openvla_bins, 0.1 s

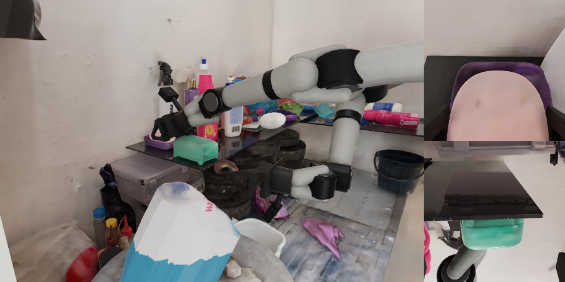R 68 70 731, -84 -17 52, -54 26 -80, 89. L -148 -23 899, -68 32 66, 61 -24 75, 64. Camera 574, 0 -95 -31

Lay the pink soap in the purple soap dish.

128 128 128 128 128 128 255 128 128 128 128 128 128 167
